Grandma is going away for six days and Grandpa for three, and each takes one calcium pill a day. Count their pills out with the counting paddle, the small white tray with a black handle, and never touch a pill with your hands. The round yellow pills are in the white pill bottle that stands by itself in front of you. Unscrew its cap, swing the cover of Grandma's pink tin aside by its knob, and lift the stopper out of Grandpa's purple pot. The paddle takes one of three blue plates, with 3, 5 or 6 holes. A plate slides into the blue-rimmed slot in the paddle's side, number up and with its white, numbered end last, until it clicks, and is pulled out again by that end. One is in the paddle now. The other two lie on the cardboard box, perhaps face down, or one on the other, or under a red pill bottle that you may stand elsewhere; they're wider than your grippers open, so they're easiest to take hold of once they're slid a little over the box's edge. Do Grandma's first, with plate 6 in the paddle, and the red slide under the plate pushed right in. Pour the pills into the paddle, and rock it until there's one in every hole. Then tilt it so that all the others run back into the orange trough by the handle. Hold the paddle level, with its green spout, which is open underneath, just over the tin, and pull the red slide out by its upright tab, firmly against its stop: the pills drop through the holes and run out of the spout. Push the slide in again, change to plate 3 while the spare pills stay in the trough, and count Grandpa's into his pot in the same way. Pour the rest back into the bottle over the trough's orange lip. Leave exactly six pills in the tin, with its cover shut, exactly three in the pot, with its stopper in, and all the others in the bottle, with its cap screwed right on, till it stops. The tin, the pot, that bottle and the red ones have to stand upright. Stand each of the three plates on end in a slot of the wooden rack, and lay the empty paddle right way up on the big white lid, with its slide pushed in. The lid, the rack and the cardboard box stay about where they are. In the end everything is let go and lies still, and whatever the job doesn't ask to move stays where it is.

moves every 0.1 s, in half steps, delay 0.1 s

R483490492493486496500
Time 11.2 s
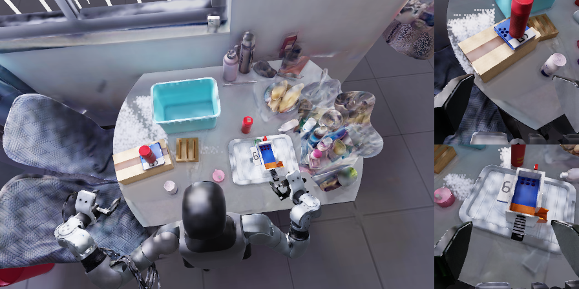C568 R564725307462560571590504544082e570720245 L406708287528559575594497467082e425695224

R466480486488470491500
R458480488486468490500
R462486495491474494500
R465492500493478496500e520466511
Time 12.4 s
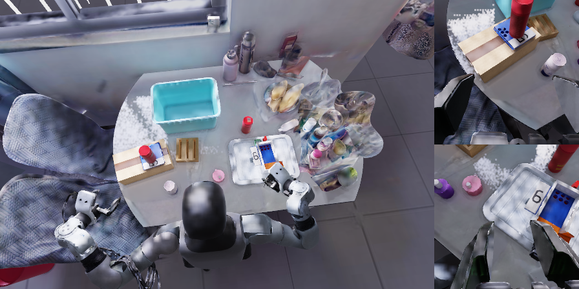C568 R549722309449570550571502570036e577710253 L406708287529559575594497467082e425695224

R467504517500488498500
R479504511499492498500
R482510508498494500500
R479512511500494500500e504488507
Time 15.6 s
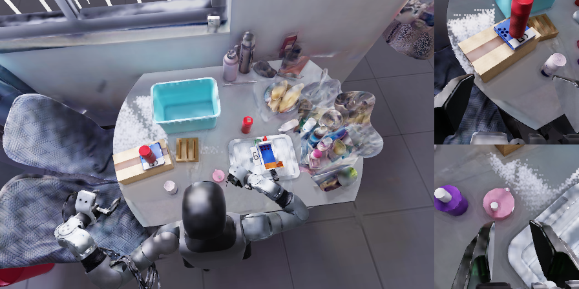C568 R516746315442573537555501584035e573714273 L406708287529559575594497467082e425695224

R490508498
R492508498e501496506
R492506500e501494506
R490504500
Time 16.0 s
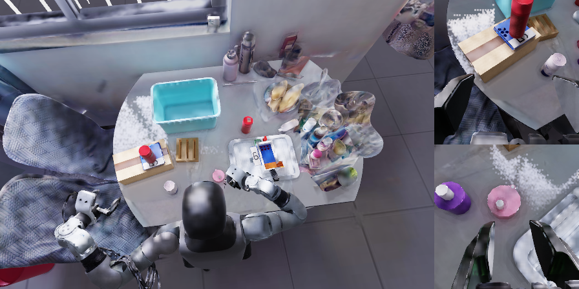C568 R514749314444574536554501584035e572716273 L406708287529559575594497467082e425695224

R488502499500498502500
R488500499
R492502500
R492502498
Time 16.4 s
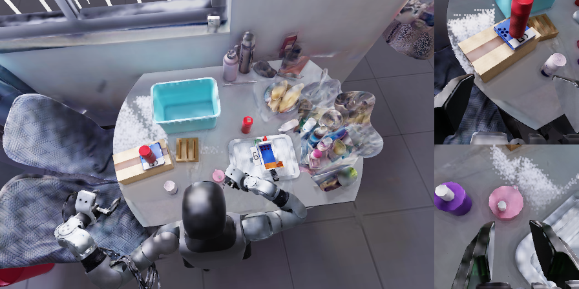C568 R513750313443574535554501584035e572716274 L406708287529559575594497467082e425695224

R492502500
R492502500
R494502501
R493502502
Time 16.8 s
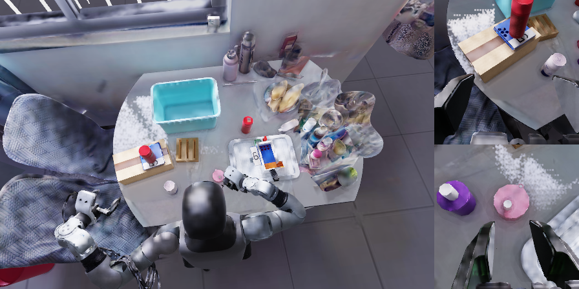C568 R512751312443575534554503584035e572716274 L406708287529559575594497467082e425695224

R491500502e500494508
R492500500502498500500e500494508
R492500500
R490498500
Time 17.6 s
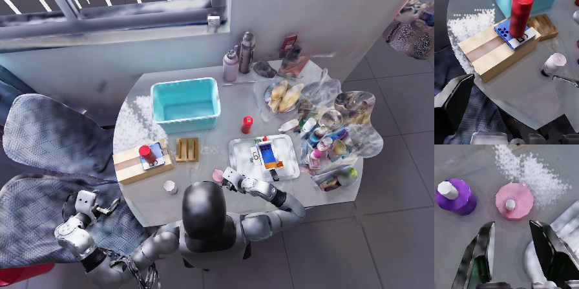C568 R511753312443575534554502584035e571717274 L406708287529559575594497467082e425695224

R497494503
R497494503
R497494503
R497494503
R497494503
R497494503
R497494503
R497496503
R498496501
R498496501
R498496501
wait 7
R492506506
R483512510
R478522513
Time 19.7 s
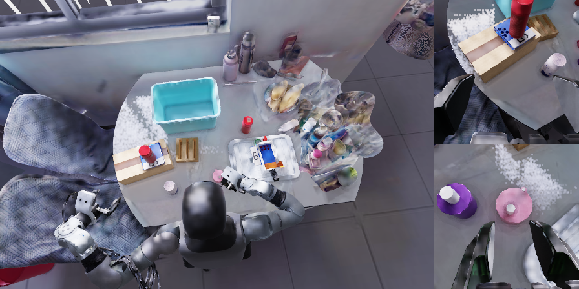C568 R509752312442574534553502585035e571717275 L406708287529559575594497467082e425695224

R483526512
R485528511499500496492
R485530511499500496492
R485530513499500496495
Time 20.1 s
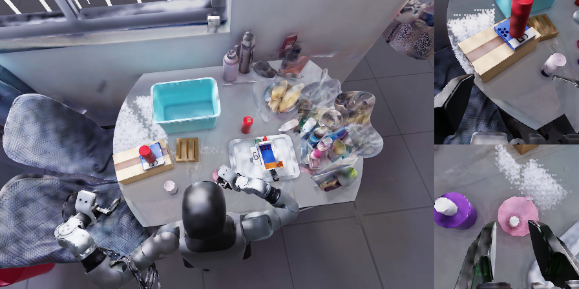C568 R505756314442574534553503585030e567721278 L406708287529559575594497467082e425695224

R485528513
R492518508500500498486
R499510504502500499487
R500504502502500499492
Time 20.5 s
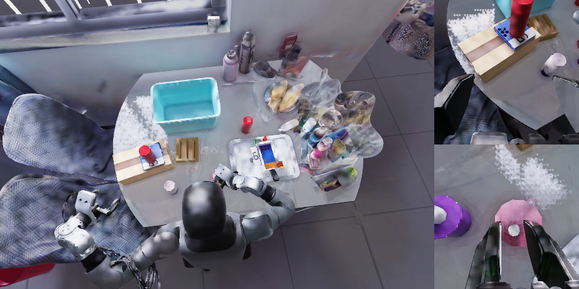C568 R503759316443575534553502585019e564722280 L406708287529559575594497467082e425695224

hold
hold
hold
hold
hold
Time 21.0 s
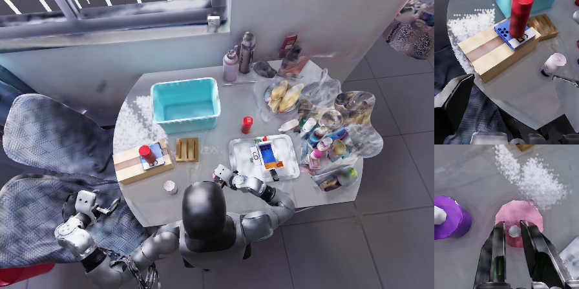C568 R503760316443575534553502585015e565722280 L406708287529559575594497467082e425695224

R511500507499484498500
R519500513497468495500
R518500513499472496500
R513500514499470496500
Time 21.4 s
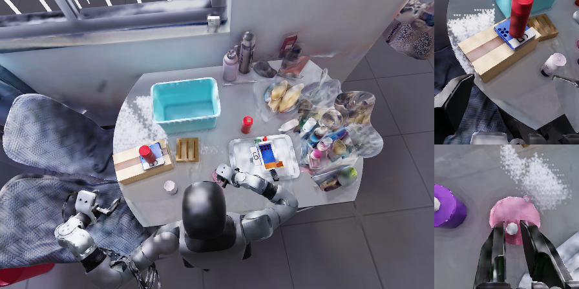C568 R505760318442577528544501590015e566718282 L406708287529559575594497467082e425695224

R513500515497464495500
R514500518499472494500
R512502519499472494500
R511502523498466493500
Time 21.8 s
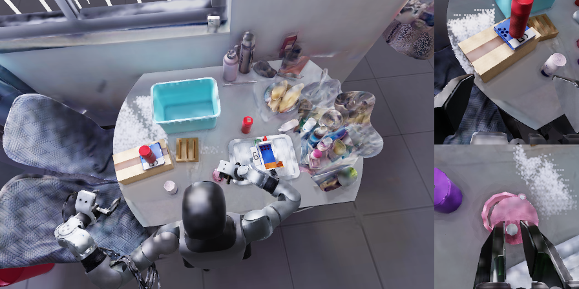C568 R507760320440578515527501596015e567713286 L406708287529559575594497467082e425695224

R513500524499474494500
R509502523499474494500
R503500521499472494500
R504498528501472494500
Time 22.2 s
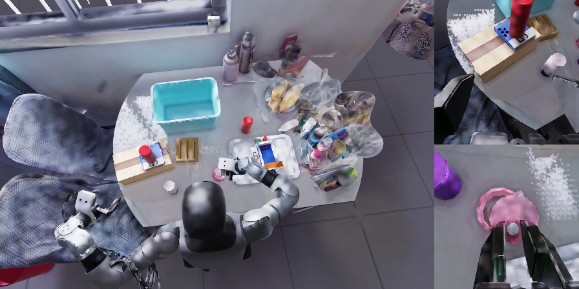C568 R508760323441581503509502600015e565710290 L406708287529559575594497467082e425695224

R503500523501474494500
R501500521501474494500
R499498522503476497500
R499496520503480497500
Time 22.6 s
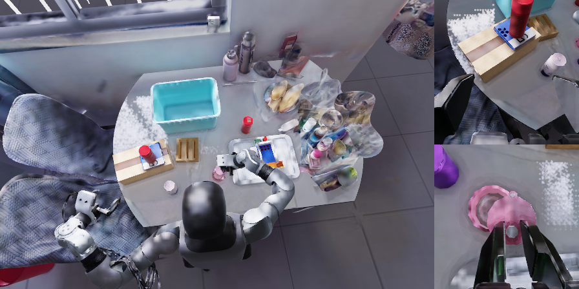C568 R507760326444582494492502600015e561709295 L406708287529559575594497467082e425695224

R497496520503482497500
R496494517503482497500
R496496517502484499500
R496494516502486499500
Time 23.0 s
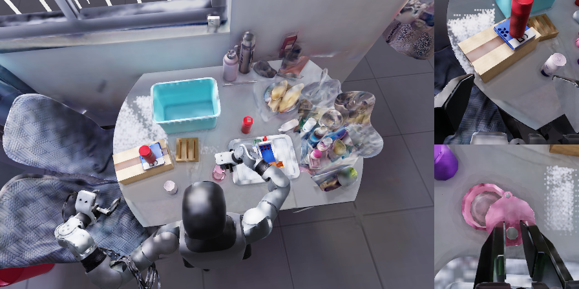C568 R506761328447584487480502598015e557709298 L406708287529559575594497467082e425695224

R496494516502486499500
R497494514502488499500
R497494514504490499500
R495494511504492499500
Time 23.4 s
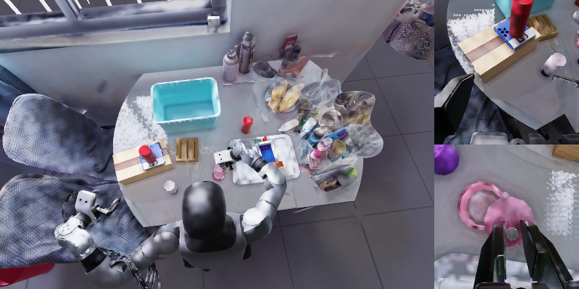C568 R506761330449584483472502596015e554709300 L406708287529559575594497467082e425695224

R495494513502490499500
R493494513502490499500
R493494513502488499500
R495494511502488499500
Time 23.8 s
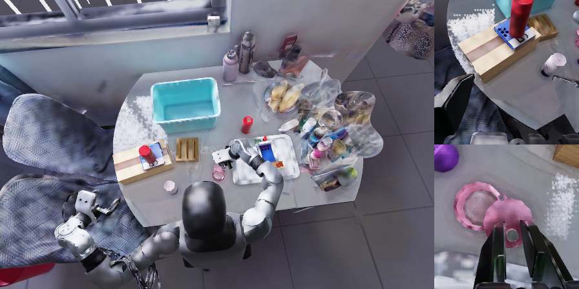C568 R504761331451585480466502594015e552709301 L406708287529559575594497467082e425695224

R493494511502488499500
R495494511502488499500
R495494511502490499500
R498494510
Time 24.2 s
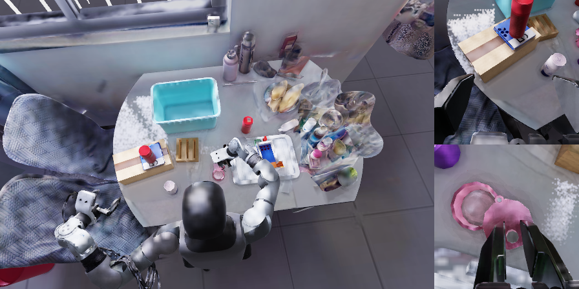C568 R503761332454586477459502591015e549709303 L406708287529559575594497467082e425695224

R498494508
R501494506
R501494506
R501494506
R501494506
R499492506
R501492506
R501494506
R501494506
R501494506
R501494506
R501494506
R501494506
R501494506
R501494506
R501494506
R499494506
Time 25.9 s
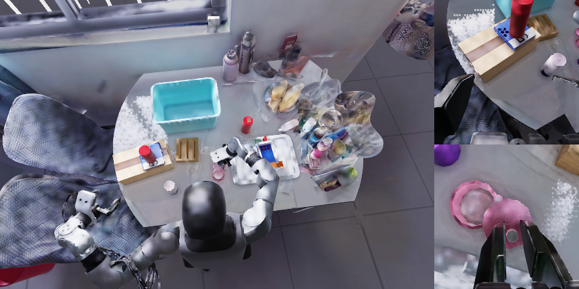C568 R503761332455586477457502590015e547709303 L406708287529559575594497467082e425695224

R499496504
R498496501
R498496501
R498496501
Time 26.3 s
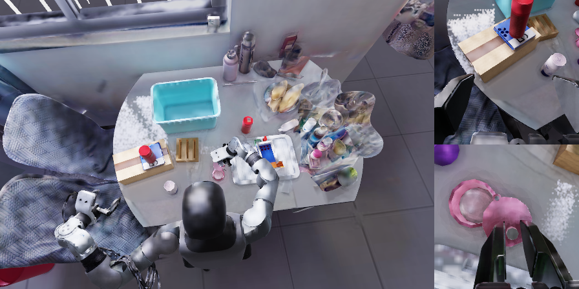C568 R503760332455586477458502591015e547709303 L406708287529559575594497467082e425695224

R500496502
R500496502
R498496501
R498496501
hold
R495498505
R492498506
R492498508
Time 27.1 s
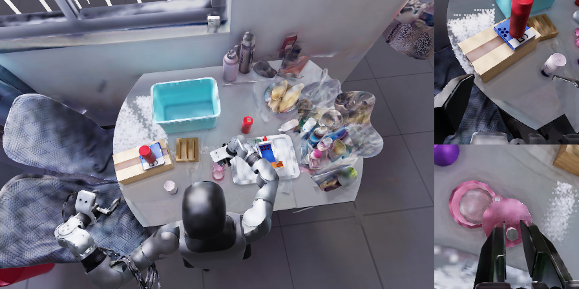C568 R503760333455586477458502591015e547709303 L406708287529559575594497467082e425695224

R490496506
R490496506
R493498504
R493498504
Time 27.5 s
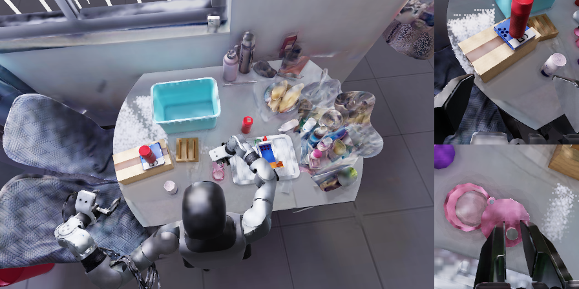C568 R502760334454586477458502591015e545709304 L406708287529559575594497467082e425695224

R491498504
R488498505
R489498503
R489498503e492488506
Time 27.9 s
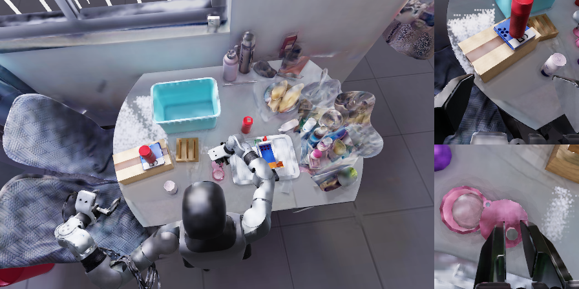C568 R500760334454586477458502591015e544708304 L406708287529559575594497467082e425695224

R491498504e494488507
R492498500
R496498501
R496496501
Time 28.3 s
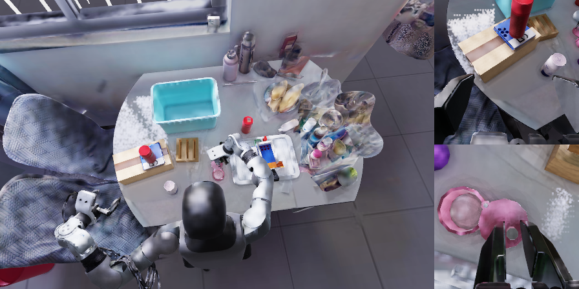C568 R500761334456587477457502590015e542707305 L406708287529559575594497467082e425695224

R496496501
R494496501
R494496501
R494496501
R494496501
R494496499
R494496499
R494496501
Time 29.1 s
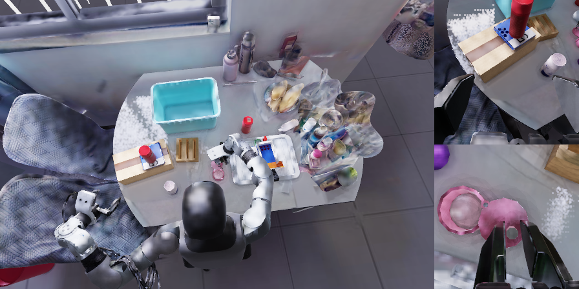C568 R500761334456587477457502590015e542707305 L406708287529559575594497467082e425695224

R496496501
R496496501
R496496501
R496496501
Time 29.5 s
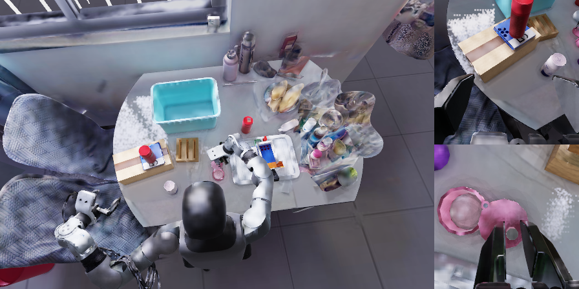C568 R500761334456587477457502590015e542707305 L406708287529559575594497467082e425695224

R496496501
R494496499
R494496499
R494496499
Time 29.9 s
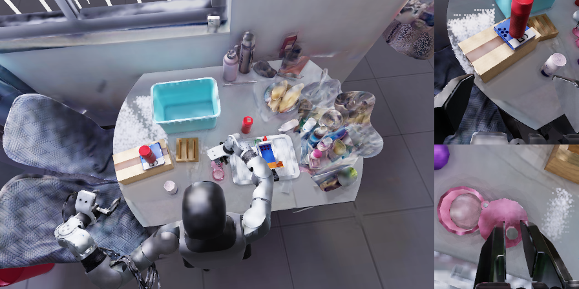C568 R500761334456587477457502590015e542707305 L406708287529559575594497467082e425695224

R498496501
R496496501
R498496501
R498496501
R496496501
R496496501
R496496501500502502520 L503510503502504499500
R496496501500502502520 L509522506503506497500
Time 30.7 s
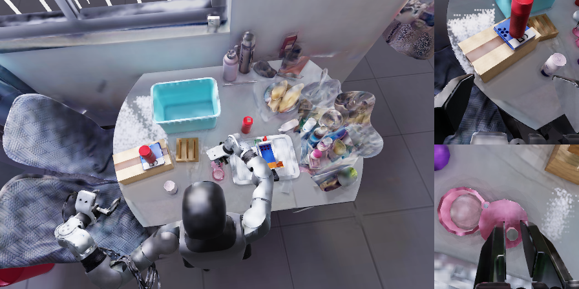C568 R500761334456587477457502590018e542707305 L407708288529559576594497467082e425696224

R496496501500502502512 L512530509503508497500
R496496501 L514534510503510497500
R496496501 L514534510503512497500
R498496501 L514534510503512497500e503504497
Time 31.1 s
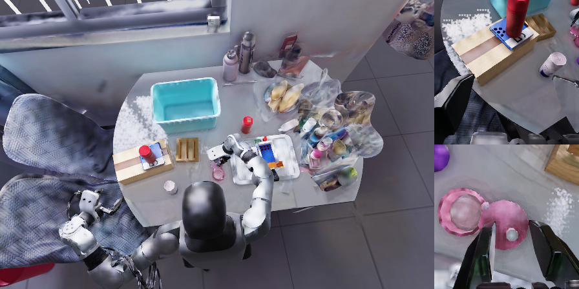C568 R500760334455586477457502590034e542707305 L408712289533557576593496463082e425698224

L513530507503510497500e503498497
L517528506505508495500
L519526507509506498500
L521528507507504498500
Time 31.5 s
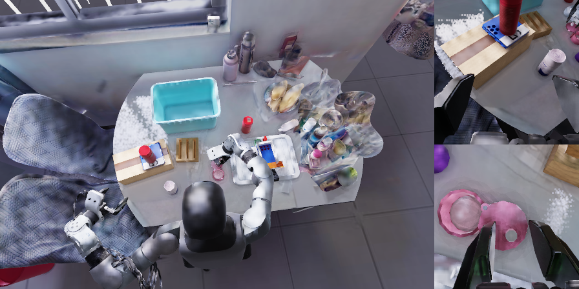C568 R499760334455586477458502591034e542707305 L410718290538554575591495458082e425700224

L523528506506506499500
L523528506506506499500
L521528505506506499500
L521530505504504499500
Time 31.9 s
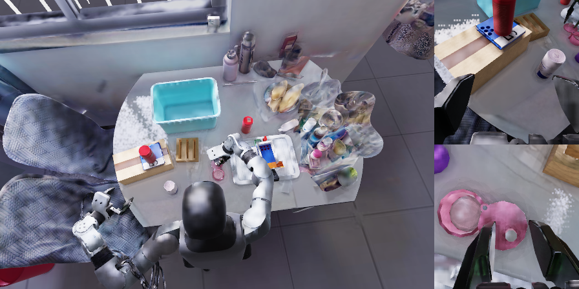C568 R499760334455586477458502591034e542707305 L414722291540550577590496456082e427704222

L516522504
R500490500e507484504 L518522502504504501500
R500482498501502502500e514480503 L520522503506504501500
R501478496500504502500 L524526504506502501500
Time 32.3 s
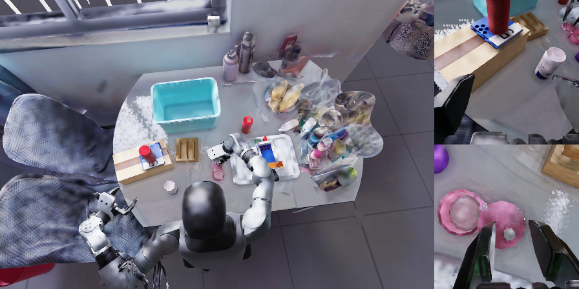C568 R500759335455586478458501591034e543706305 L416726292541548577589497455082e428707221

R500480492498506501500 L526526504506502501500
R497476495498506501500 L526528504506504501500
R499476498500506502500 L526528502506504499500
R496474499499504504500 L526528502506504499500
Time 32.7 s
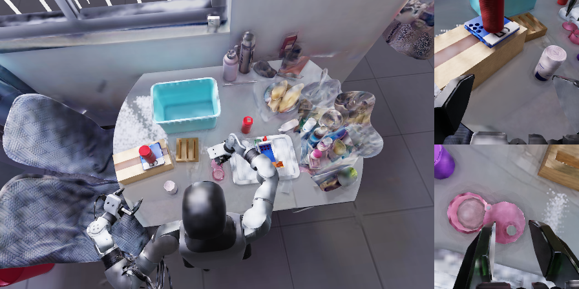C568 R500755334454586479461501592034e546703305 L420731292541545579589499454082e431710220

R496480499 L520520501
R492486498499506504509 L522518503
R491494496501510504509 L524520502504502501500
R491494496501512506505 L526524502506502499500
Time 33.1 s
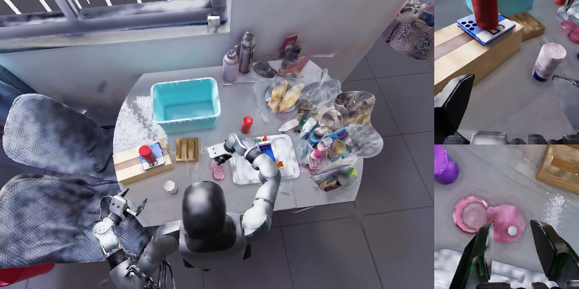C568 R500752334452586480463501593039e548701305 L423734292542543580589500454082e433713219

R489496493499512506500 L528524503508502500500
R489498493499512506500 L528524503506504501500
R489498493499512506500 L531526501506504499500
R492498492501512506500 L531526501506504499500
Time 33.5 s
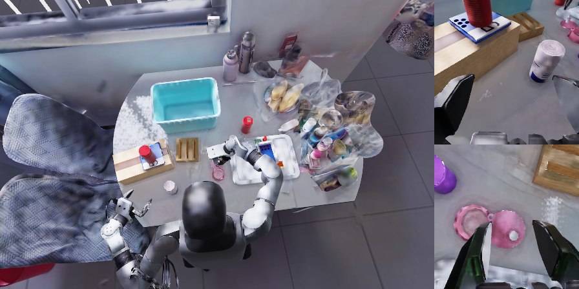C568 R498752333449584483469500595042e550701304 L427739292542539582589501454082e437717218

R493498494499510506500 L524518502
R495498495499510504500 L524516502504502501500
R493498494499510504500 L528516503506502499500
R494498492499512504500 L533520502509502498500
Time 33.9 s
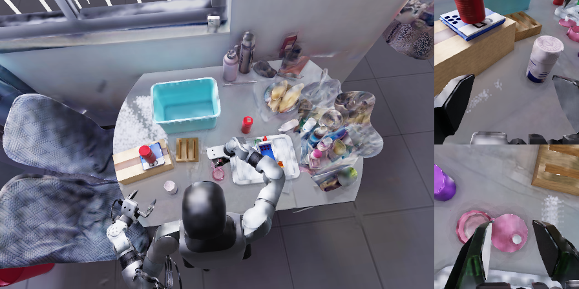C568 R498752332447583486475500597042e552701304 L430742292541537583589502455082e440720218

R494498492499512506500 L533522500509502498500
R494498492501512506500 L533522500507502498500
R494498492501512506500 L533524500507502498500
R494498492501512506500 L533522502507502498500
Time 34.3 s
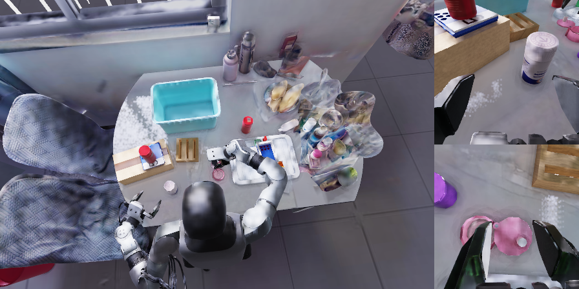C568 R497752330444582490481500598042e554701303 L434746292541532585590503456082e445723217

R495498495499510504500 L525516500
R495496495499510504500 L527514500505502497500
R496496493499510504500 L531514501505502495500
R496498491501512504500 L535518500506502493500
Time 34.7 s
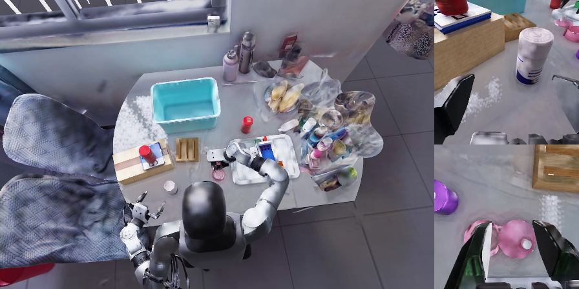C568 R497752329442581493487500599042e555702302 L438749292541529586590503456082e448725217

R497498489501512504500 L535518498506502493500
R497498489501512504500 L535520498508502494500
R497496489499512504500 L537520499508502494500
R496496491499512504500 L537518499508502494500
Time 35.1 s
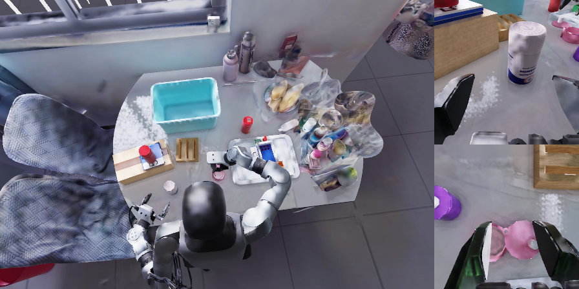C568 R496752327441581497494499600042e557702300 L442753292541525588591501458082e452727218

R498496493499510504500 L529512499505502495500
R499496485501512504500 L520504501
R501496478501516504500 L514498503
R501496469499520504500 L512496503
